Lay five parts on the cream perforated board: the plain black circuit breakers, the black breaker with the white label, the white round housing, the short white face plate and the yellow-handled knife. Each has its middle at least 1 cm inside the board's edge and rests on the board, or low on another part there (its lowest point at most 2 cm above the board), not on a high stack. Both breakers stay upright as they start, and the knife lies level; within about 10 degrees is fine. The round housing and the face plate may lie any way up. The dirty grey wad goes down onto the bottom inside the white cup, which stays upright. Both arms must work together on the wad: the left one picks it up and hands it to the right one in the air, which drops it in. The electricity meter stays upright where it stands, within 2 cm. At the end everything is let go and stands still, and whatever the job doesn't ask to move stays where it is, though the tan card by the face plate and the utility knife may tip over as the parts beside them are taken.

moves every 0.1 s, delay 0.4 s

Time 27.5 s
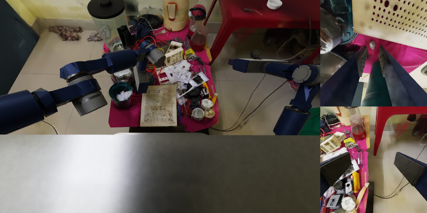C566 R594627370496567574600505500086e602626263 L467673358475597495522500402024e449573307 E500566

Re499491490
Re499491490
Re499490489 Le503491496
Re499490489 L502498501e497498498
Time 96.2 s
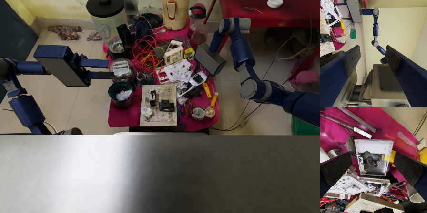C566 R558665371500600501555501417084e571587301 L457590322600503499503400499050e408620268 E500566

R500503501
R500505500
R500504500
R500500500
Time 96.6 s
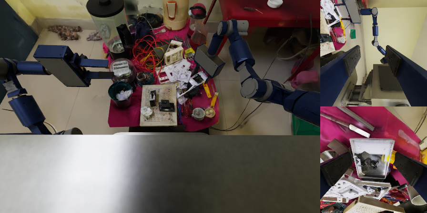C566 R558667370500600499555499416084e571586301 L457590322600503499503400499050e408620268 E500566

R500500500
hold
hold
hold
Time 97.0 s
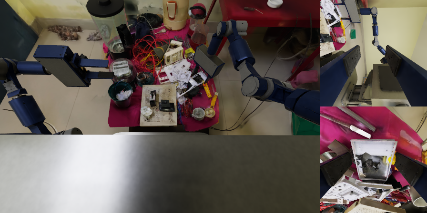C566 R558668371501600499554499416084e571585302 L457590322600503499503400499050e408620268 E500566

R500499500
R500499500500500500474
R500500500500500500474
R500500500500500500489
R500499500500500500490
R500499500500500500490
R501500501
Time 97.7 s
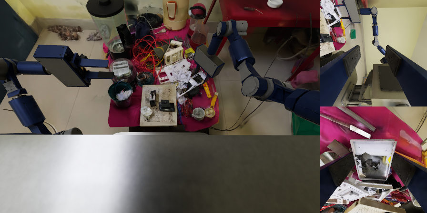C566 R558668371501600499554499416070e571585302 L457590322600503499503400499050e408620268 E500566

R503499502
R504498503
R504498503
R505499502
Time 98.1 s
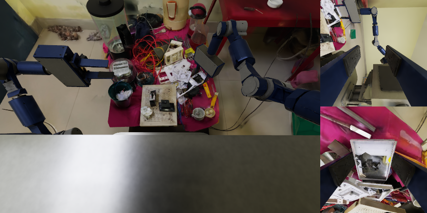C566 R558668371501600500554499416070e571585302 L457590322600503499503400499050e408620268 E500566

R505499502
R504498503
R504498503
R503496502
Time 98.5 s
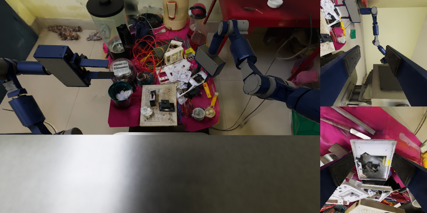C566 R560668372501600499554499416070e572584303 L457590322600503499503400499050e408620268 E500566

R501495501
R500495500
R501495500
R501497500
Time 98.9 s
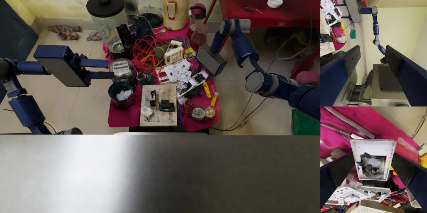C566 R562667373501600499554499416070e573582304 L457590322600503499503400499050e408620268 E500566

hold
hold
hold
R500489500
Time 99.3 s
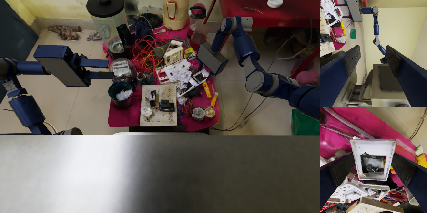C566 R562665373501600500554499416070e574582304 L457590322600503499503400499050e408620268 E500566

R500479500
R495469498
R489462495
R491477497
R497494500
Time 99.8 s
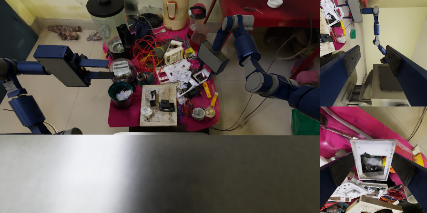C566 R563663373501600499554499416070e573583304 L457590322600503499503400499050e408620268 E500566

hold
hold
hold
hold
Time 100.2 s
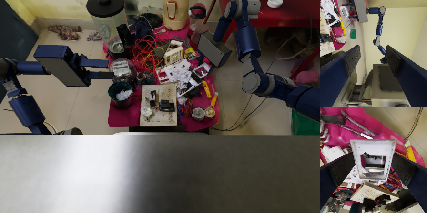C566 R559651372500600500554500416070e570582303 L457590322600503499503400499050e408620268 E500566

R488502496500494499490e494500498
R457506484499479498490e479500492
R422508470498463497490e462499485
R402506458499453496490e453496479
R402501454501451495490e453495475
R419497458501458496490e461493478
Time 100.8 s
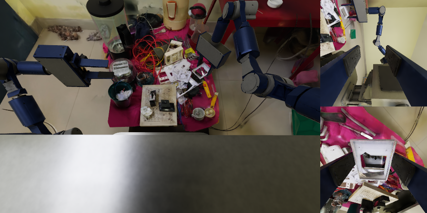C566 R555652371502600500561499421070e568582302 L457590322600503499503400499050e408620268 E500566

R449495473501474498490e475493485
R480497489501491499490e490497494
R497500498
hold
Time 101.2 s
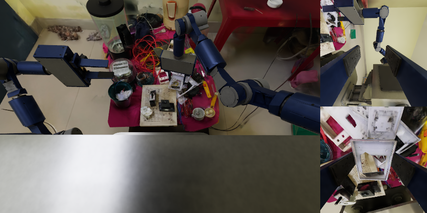C566 R517654354508600502597493476070e551581294 L457590322600503499503400499050e408620268 E500566

hold
hold
hold
R501510500
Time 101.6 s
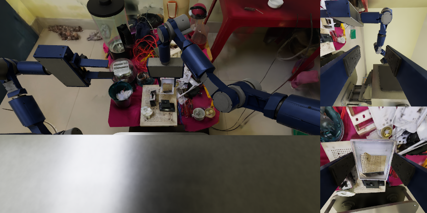C566 R509653349509599504599491491070e546580291 L457590322600503499503400499050e408620268 E500566

R503519501500500501490
R504521501
R503519501500499501490
R502516500
R502514500
R501510501
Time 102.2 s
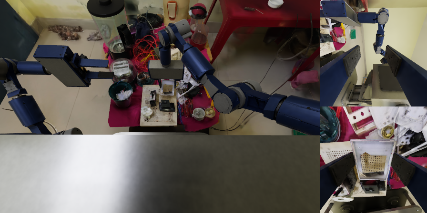C566 R510658350509600505599492490070e547581291 L457590322600503499503400499050e408620268 E500566

R501506501
R500503500500500500514
R500500500500500500513
hold
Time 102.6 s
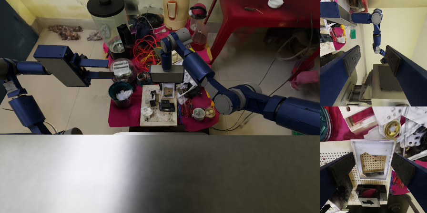C566 R510665350508600504599493492070e548583291 L457590322600503499503400499050e408620268 E500566

hold
hold
hold
R499489499
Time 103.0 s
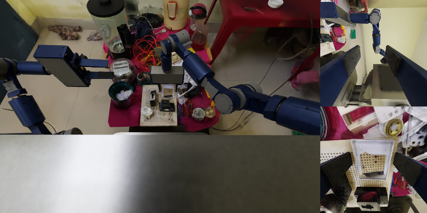C566 R510666350508600504599493492082e548583291 L457590322600503499503400499050e408620268 E500566

R498478499
R506466496
R515458493
R523458492501501500460
R527461489500501500460
R528461489500500500478
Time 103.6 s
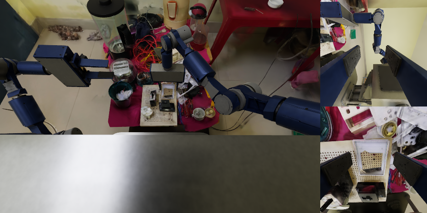C566 R511660349508600504599492491082e548584290 L457590322600503499503400499050e408620268 E500566

R528461490500500500491
R516478495500500500495
R505494499
hold
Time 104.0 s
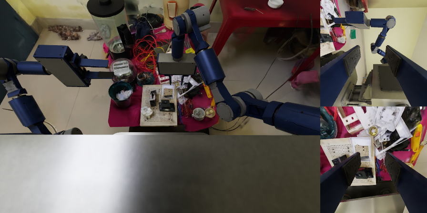C566 R520642346508600505599493491045e552590289 L457590322600503499503400499050e408620268 E500566

hold
hold
R509509500499503502500e507507498
R533532497496510505500e526527493
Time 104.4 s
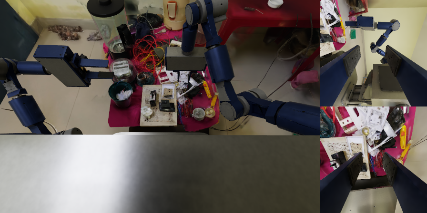C566 R526634344508600505599493490038e556593289 L457590322600503499503400499050e408620268 E500566

R565555491495517507500e548547483
R591564483496521506500e563556469
R600559475498520502500e567551460
R589543473501516499500e560538460
R559524480501509498500e539522471
R523509491500503499500e515507488
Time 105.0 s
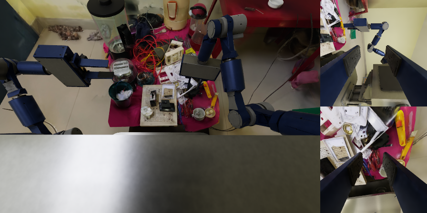C566 R545650341500600500597500474038e569604284 L457590322600503499503400499050e408620268 E500566

R504501498
hold
hold
hold
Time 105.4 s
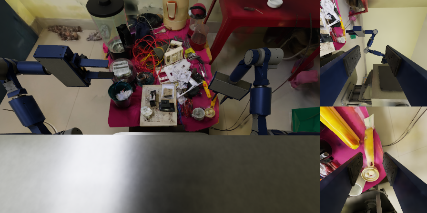C566 R576665332500600499590499455038e589619271 L458590322600503499503400499050e408620268 E500566

R498508501
R495516501501500499500
R496517500
R498515500
R500513499
R500512499
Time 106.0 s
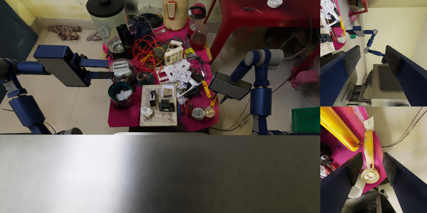C566 R575667333500600501590500456038e590619270 L457590322600503499503400499050e408620268 E500566

R500509500
R500507500
R500504500500500500462
R500501500500500500462
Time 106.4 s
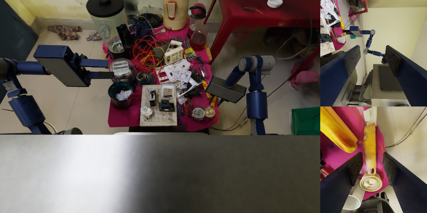C566 R574673332501600501590500456038e589621268 L457590322600503499503400499050e408620268 E500566

R500499500500500500486
R500500500500500500490
R500500500500500500490
R500499500500500500490
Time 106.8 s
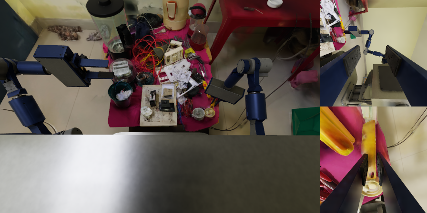C566 R574676332501600501590500456013e589621267 L457590322600503499503400499050e408620268 E500566

R501499501
R502498503
R502497503
R501496503
R501490502
R500484501
R498473500
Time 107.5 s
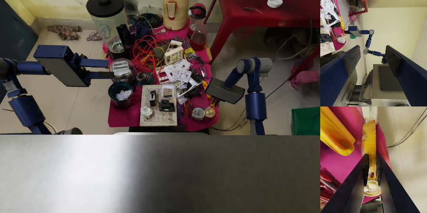C566 R574675333501600501590499456011e589621267 L457590322600503499503400499050e408620268 E500566

R497465499
R488465496
R480466494
R486481496
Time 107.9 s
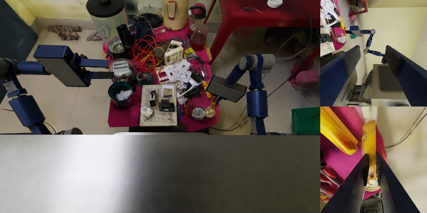C566 R575670333501600500590499456011e589620269 L457590322600503499503400499050e408620268 E500566

R496495500
hold
hold
hold
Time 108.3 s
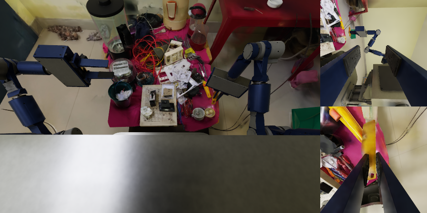C566 R569657332501600500590500456011e586617274 L457590322600503499503400499050e408620268 E500566

R495499500500496501490e499499501
R480496501500487502490e496496505
R460493503501476503490e492492509
R442489501502464504490e488489513
R431486496503456503490e485486515
R426485489503450502490e483483517
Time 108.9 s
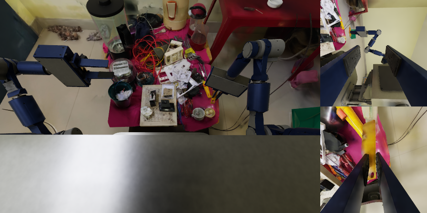C566 R567656331500600500592500460011e585616275 L457590322600503499503400499050e408620268 E500566

R427486481503446501490e482480518
R433489474503444499490e483479518
R443492470503445497490e483477517
R456496469503448495490e484477516
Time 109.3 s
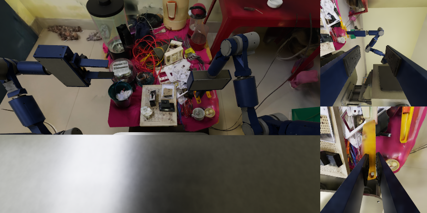C566 R542651331495600501598505517011e580611280 L457590322600503499503400499050e408620268 E500566

R468500471503453493490e485478514
R480503476502460492490e487480512
R488504481501467492490e489482510
R494504488501477494490e492487507
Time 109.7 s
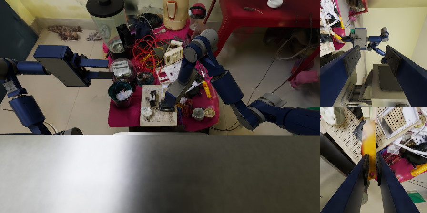C566 R516648320496600501554501584011e573603287 L457590322600503499503400499050e408620268 E500566

R497502493501487496490e496492504
R500500497500496499490e498497501
R500499500
hold
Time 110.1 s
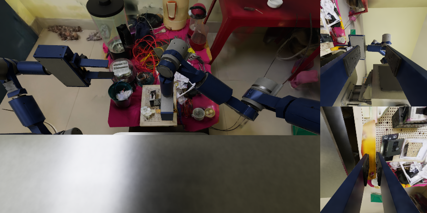C566 R507649310506600504500496600011e568595292 L457590322600503499503400499050e408620268 E500566

hold
hold
R500511500
R500522501
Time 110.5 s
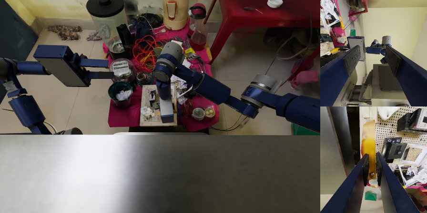C566 R507650309508600505492496600011e567594293 L457590322600503499503400499050e408620268 E500566

R501525501500499500490
R501524501
R501521500
R500518500
R500515501
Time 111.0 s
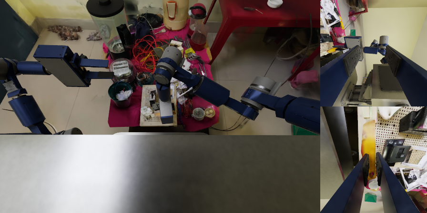C566 R506655309507600505492496600011e568595292 L457590322600503499503400499050e408620268 E500566

R501512501
R501510501
R501508500
R500503500500499500514
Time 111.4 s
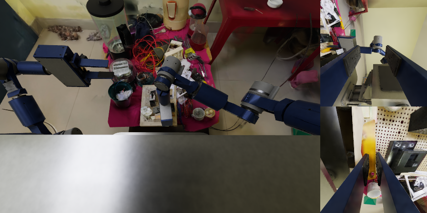C566 R506663310507600505491496600011e569598290 L457590322600503499503400499050e408620268 E500566

R500500500500499500513
R500500500500500500505
hold
hold
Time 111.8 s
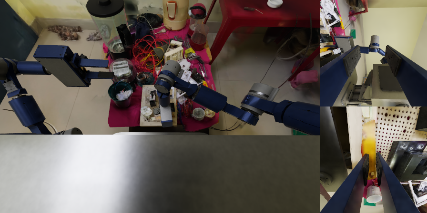C566 R507667310507600505491496600014e569599289 L457590322600503499503400499050e408620268 E500566

hold
R499488499
R498476499
R506463500
R514455500
R527457501
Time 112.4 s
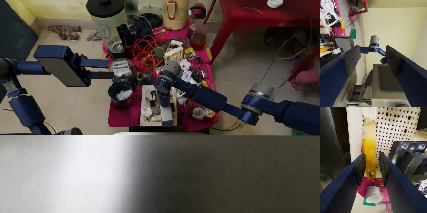C566 R507667310508600505491496599024e570599290 L457590322600503499503400499050e408620268 E500566

R535461501
R538463501
R538463501
R538463502
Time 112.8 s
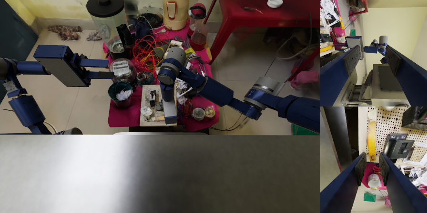C566 R511652309508600505490496599024e572595293 L457590322600503499503400499050e408620268 E500566

R538463502
R522478501
R506494501
hold
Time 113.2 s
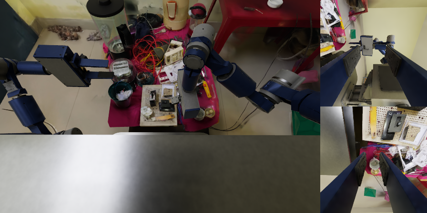C566 R527635309508600504490496599024e582592298 L458590322600503499503400499050e408620268 E500566

hold
hold
hold
hold
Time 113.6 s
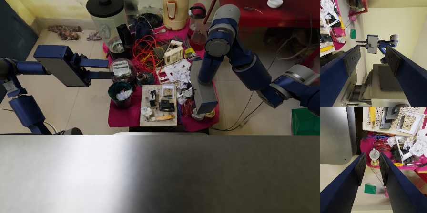C566 R535627310508600505491496599024e587590300 L458590322600503499503400499050e408620268 E500566

hold
hold
hold
hold
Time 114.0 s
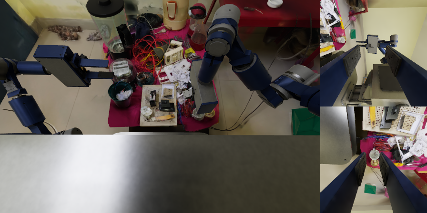C566 R535627310508600505491496599024e587590300 L458590322600503499503400499050e408620268 E500566

hold
hold
hold
hold
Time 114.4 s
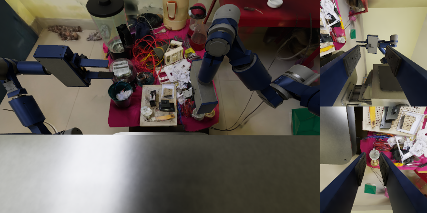C566 R535627310508600505491496599024e587590300 L458590322600503499503400499050e408620268 E500566

done
